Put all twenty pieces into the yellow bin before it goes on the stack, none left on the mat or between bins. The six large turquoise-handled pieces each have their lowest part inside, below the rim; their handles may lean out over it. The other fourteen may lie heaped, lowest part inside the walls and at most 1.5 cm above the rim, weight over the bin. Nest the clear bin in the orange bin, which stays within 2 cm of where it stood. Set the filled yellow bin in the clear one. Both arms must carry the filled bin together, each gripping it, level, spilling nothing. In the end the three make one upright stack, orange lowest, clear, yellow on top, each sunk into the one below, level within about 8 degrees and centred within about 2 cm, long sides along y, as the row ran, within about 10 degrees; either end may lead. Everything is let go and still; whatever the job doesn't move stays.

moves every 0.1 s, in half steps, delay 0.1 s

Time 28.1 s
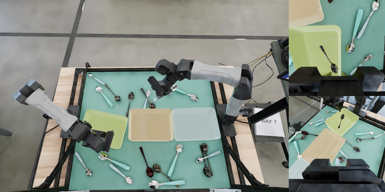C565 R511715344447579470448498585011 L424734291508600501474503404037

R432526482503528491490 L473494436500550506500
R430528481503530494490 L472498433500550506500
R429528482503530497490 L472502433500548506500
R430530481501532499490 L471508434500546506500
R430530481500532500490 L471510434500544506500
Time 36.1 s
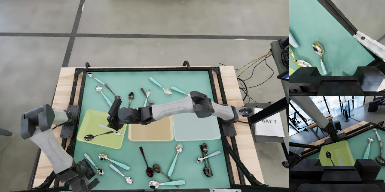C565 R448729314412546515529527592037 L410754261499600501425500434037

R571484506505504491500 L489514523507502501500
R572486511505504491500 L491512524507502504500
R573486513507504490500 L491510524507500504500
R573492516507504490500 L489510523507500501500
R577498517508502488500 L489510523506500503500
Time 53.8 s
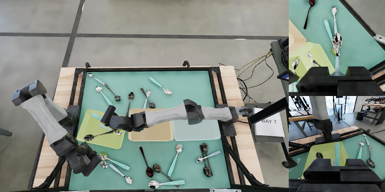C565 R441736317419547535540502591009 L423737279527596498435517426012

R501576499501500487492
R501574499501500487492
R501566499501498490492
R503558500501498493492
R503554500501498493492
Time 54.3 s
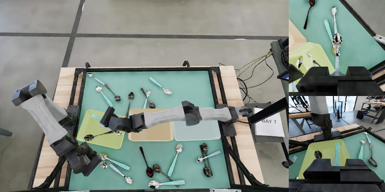C565 R440739317420549535540501591009 L423737279527596498435517426012

R507558501501498490492
R510560501502498489492
R510560501502498489492
R510560501502498489492
R508552500501500490492
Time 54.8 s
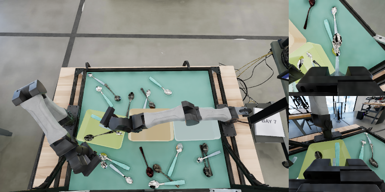C565 R440742317421550535540500591009 L423737279527596498435517426012

R506534500501500493492
R501512499
R499494499
R496488499
R496486499
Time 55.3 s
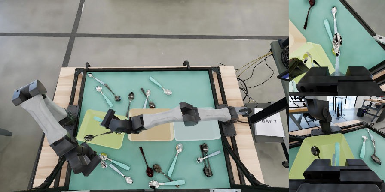C565 R441748317423553535540498591009 L423737279527596498435517426012

R496484499
R496486499
R496486499
R496488499
R497492500
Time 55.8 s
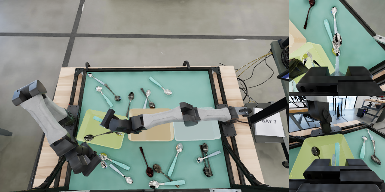C565 R441746317422552535540499591009 L423737279527596498435517426012

hold
hold
hold
R501502501500500500528 L495478520499496501490
R501502501500500500528 L490456540499492501490
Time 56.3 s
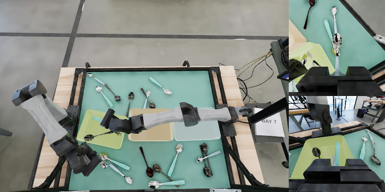C565 R441746317422552535540499591013 L422736280526596499434517426012

R501502501500500500524 L491452538496492502490
R508474497500498500500 L497458527492488500490
R518446492 L496466521492488500490
R525418491500496497500 L495466523490486502490
R536382479500488500500 L492466526487482502490
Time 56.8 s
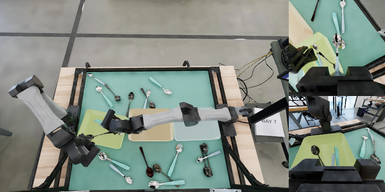C565 R444749317425556535540495592037 L420729290525597502440517422012

R540356472499478504500 L491468530486478503490
R537364472499476507500 L491474524487480502490
R543390469499472504500 L490494529487476505490
R554426466499470499500 L484512537487472507490
R567454464501466493500 L481538537489468509490
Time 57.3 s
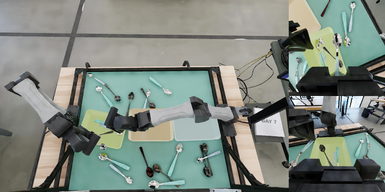C565 R452732313422557526528495596037 L418726298524597500453512413012

R568462460501462493500 L482552527489468509490
R569460458501460493500 L488562513487470507490
R569454458500458494500 L487566507487470507490
R569456458500456497500 L489566503487474507490
R569460458499454499500 L489566503487476507490
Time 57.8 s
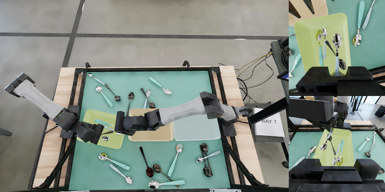C565 R466732307424564510505491599037 L416739303521598500470506405012

R571468457499452499500 L489566503489480506490
R572472455498450496500 L487568505493484507490
R574474457498450496500 L487546502496490507490
R574474457499450499500 L489524500497494506490
R576476457497448500500 L496508496496496504490
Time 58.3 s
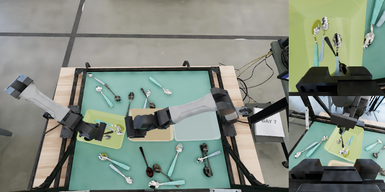C565 R479732301428569491480492598037 L415749305520598499478503403012

R576476457497448500500 L500504494496496502490
R575476455496448502500 L498504496
R575476455494448503500 L498504496
R578478455494450503500 L497504497
R579480457494450503500 L497502497
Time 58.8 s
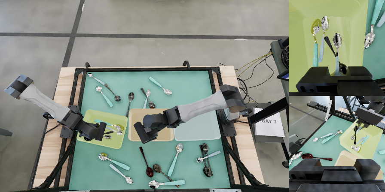C565 R494733293438572468449495586037 L415750304520598498479502402012

R579480457494452503500
R581482458493452504500
R581486461492454503500
R582488462492456503500
R582492462492458503500
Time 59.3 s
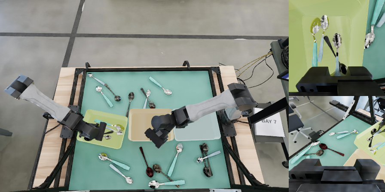C565 R508734286450571450428499569037 L415750304519598497480501402012

R582494462490460505500
R582496462490462505500
R578496464492466506500
R575498464490468507500
R574500465490472507500
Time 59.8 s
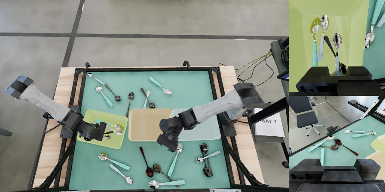C565 R523737280464569438414501552037 L415750304519598497480501402012

R552496477492480506500
R546498480493486504500
R542498482495490506500
R549502483496492504500
R536498488496496504500
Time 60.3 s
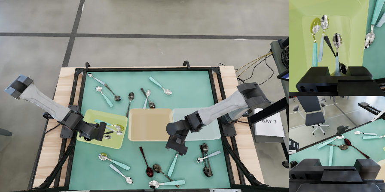C565 R531740276469567433410502544037 L415750304519598497480501402012

R529498492
R525496494
R527498495
R525500496
R521500498
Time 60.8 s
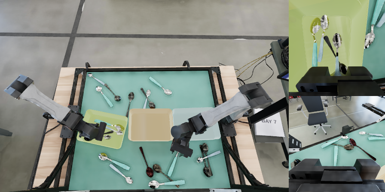C565 R536742273470566431409501541037 L415750304519598497480501402012

R521500501
R521500501
R517496502
R511492502
R507490504
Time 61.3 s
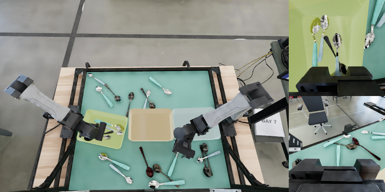C565 R538744272470566431409501541037 L415750304519598497480501402012

R506490505
R507490504
R507490504
R504490501
R501496501
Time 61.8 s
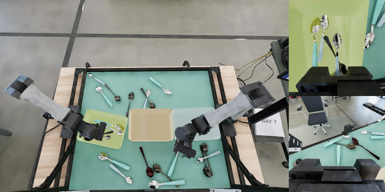C565 R539743272469565431409500542037 L415750304519598497480501402012

hold
hold
hold
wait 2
R493508490504500498500 L500500500500500500533
R487520479508500497500 L500500500500500500533
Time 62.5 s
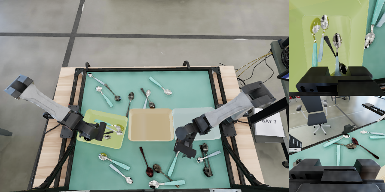C565 R539743272468566432409500543037 L415750304519598497480501402014

R481526474513502495500 L505480521501504501529
R472530474513504495500 L511460544501506501507
R470526480514506497500 L521446550500510500500
R471532478513506495500 L538436541497522492500
R471538475513504495500 L542438540497530492500
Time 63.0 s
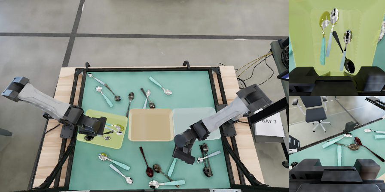C565 R538748267470571437410499543037 L414745313513599500482503402045

R475538480508504497500 L537442546498534493500
R477532484 L535446550498538493500
R478520488 L534450554500542492500
R483518489 L534454557501544493500
R484512491 L534460560501546493500
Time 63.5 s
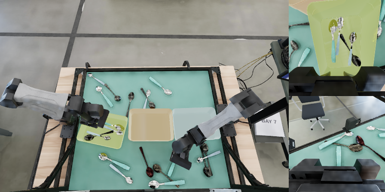C565 R536753265470574440410499544037 L417737324512599498467502406045

R486508492 L536464561501548493500
R486506492 L533472564500548492500
R486506492 L535476565501550490500
R486506492 L535486568501550490500
R490506493 L536490567502548489500
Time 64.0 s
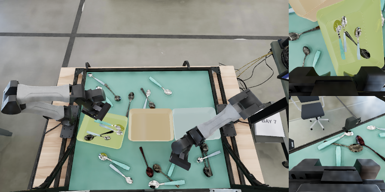C565 R535754265470574440410499544037 L420735335513599495450502413045

R493502496 L537498568502546486500
R497502497 L540502568502544483500
L540504568505542483500
L540506568505540483500
L534498548505532486500
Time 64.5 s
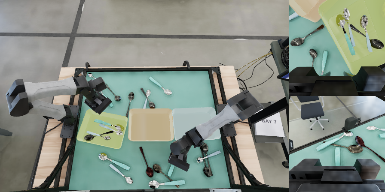C565 R534754264470574440410499544037 L424739349516598492432505427045

L530500544505528489500
L531498543505522489500
L530500547505518489500
L527494536504514490500
L528494532504512490500
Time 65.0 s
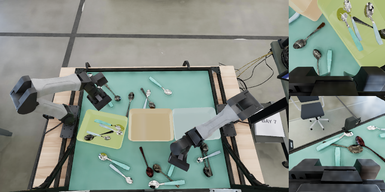C565 R534755264470574440410499544037 L426742355517598490425507434045

L528494529504508490500
L525496529504506493500
L523494528504504493500
L522494529504504493500
L522494529504504493500
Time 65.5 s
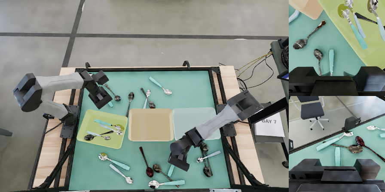C565 R534755264470574440410499544037 L427744359518598490423508436045

L522494529504504493500
L522490523504502493500
L520486519504502493500
L522484518504502493500
L522484518504502493500
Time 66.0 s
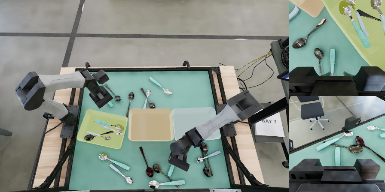C565 R534755264470574440410499544037 L427746360518598489423507437045

L520486516504502493500
L520484516504502493500
L516488512503502494500
L509494508
hold
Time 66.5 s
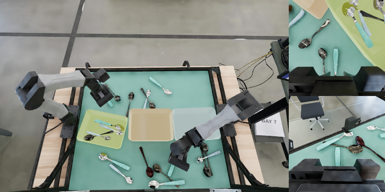C565 R534755264470574440410499544037 L430744362521597491423511437045

hold
hold
hold
R500502500500500500464 L503516508499500501500
R500504500500500500464 L505532515497502506500
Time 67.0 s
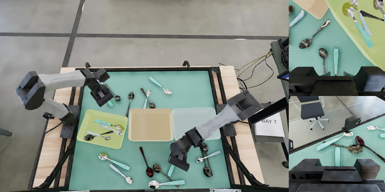C565 R534755264470574440410499544029 L430744362521597491423511438045

R501504501500500500480 L503546514493502510500
R501504501501500499489 L500550508492504512500
R501504501501500499489 L500540506493502510500
R501504501501500499489 L499530501496502507500
R503476491 L500518500
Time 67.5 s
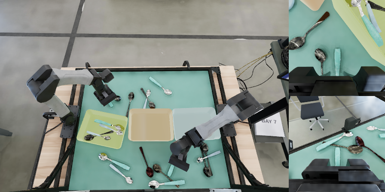C565 R534755264469574440410498544012 L431754364515598485421503438045

R502452483 L500514500497500503500
R501452482 L497510497
R494438480495500506490 L497506497
R492428482495502506490
R491422480495500509490
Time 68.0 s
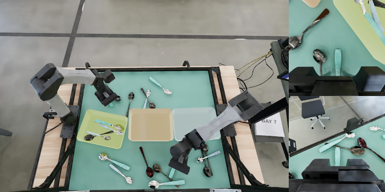C565 R536752262473577442410501544012 L431755365514598485421502438045

R488430481493500510490
R490438485493500510490
R495446490496502507490
R497448489496502507490
R495444487495502509490
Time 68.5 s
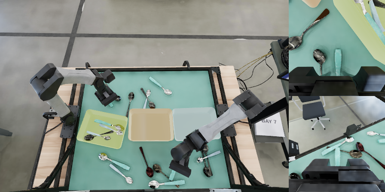C565 R535746259473577442410501543012 L431755365514598485421502438045

R493444487493502507490
R493446490495500506490
R493448490495500506490
R495452490495500509490
R498458493495500509490
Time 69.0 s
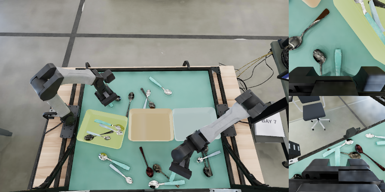C565 R534741257472576442410501544012 L431755365514598485421502438045

R498462496496500507490
R499462499495500506490
R496464499495500506490
R496462499493500507490
R496464499493500507490
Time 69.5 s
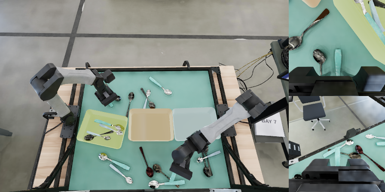C565 R534741257472577442410500544012 L431755365514598485421502438045

R497468497495500506490
R499482499
R500496500
hold
hold
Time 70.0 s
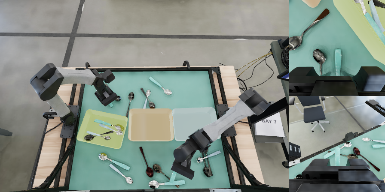C565 R534737256470574440410498544012 L431755365514598485421502438045

R483490509
R465478519
R441470527497500503490
R429474532497500506490
R433492533499500504490
R440506532499500501490
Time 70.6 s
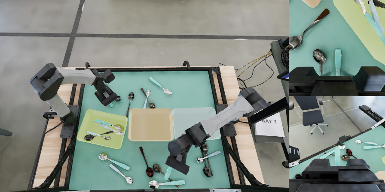C565 R525728261466572439411498546012 L431755365514598485421502438045

R442512533500500500490
R440510534497500500490
R436506533496502502490
R436506533496504502490
R437508532494504503490
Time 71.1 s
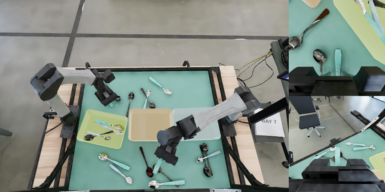C565 R511722268460567437414496550012 L431755365514598485421502438045

R437510532494504503490
R436510533496504504490
R433508533495506506490
R430506533493506507490
R430506533493508507490
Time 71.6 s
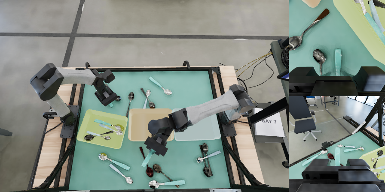C565 R499718274453561436417494555012 L431755365514598485421502438045

R430508533493508504490
R433510533493508504490
R430510533493508504490
R432512535492510503490
R432512535492510503490
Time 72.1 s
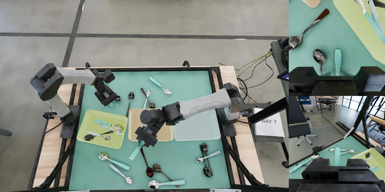C565 R485713281444554437421490561012 L431755365514598485421502438045

R432514535492510503490
R432514535492510503490
R430514536492512500490
R430516536493512499490
R430516536493512499490
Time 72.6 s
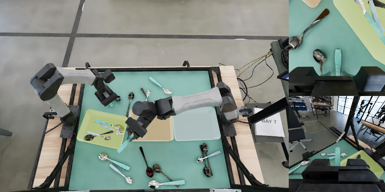C565 R472707287436546438427488567012 L431755365514598485421502438045

R432520537493510496490
R433524539494510495490
R432526540494510495490
R432528540493510496490
R432538540493510496490
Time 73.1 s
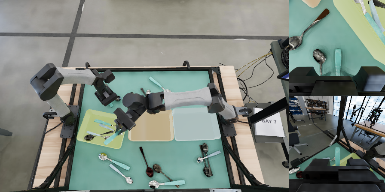C565 R460702294431541441432488572012 L431755365514598485421502438045

R432550540494510495490
R437574537494510495490
R442592533494510495490
R456610527496510493490
R465618522496510493490
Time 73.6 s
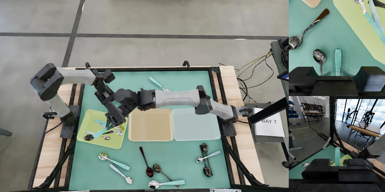C565 R447705300425535444437489577012 L431755365514598485421502438045

R478628520496510493490
R486646520497510486490
R495652523497510483490
R491640524497512486490
R495624523498510484490
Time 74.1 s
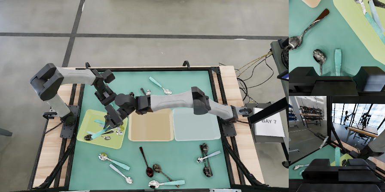C565 R443716300422529444439488578012 L431755365514598485421502438045

R498630523501510473490
R496630521502508469490
R494622521503506470490
R491592522504506481490
R489572520504506487490
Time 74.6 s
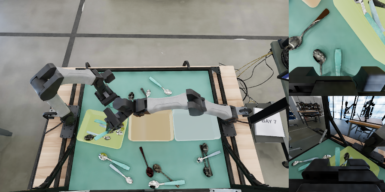C565 R444731301427540445439497579012 L431755365514598485421501438045

R489564520505506489490
R489566520504506487490
R492576520504506487490
R495582520504504484490
R495584520504504484490
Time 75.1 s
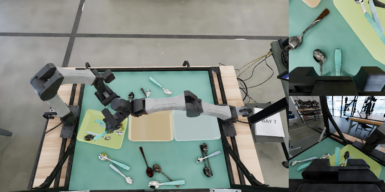C565 R443732301428543446440499580012 L431755365514598485421501438045

R493578519504504487490
R495570520504504490490
R496564519505504491490
R496558519504504493490
R496558519504504493490
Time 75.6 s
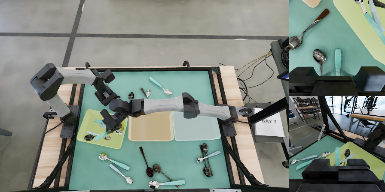C565 R442735301429545446440501580012 L431755365514598485421501438045

R499560518504504493490
R499564518505504491490
R501560517504504493490
R500544511503502494490
R500518506
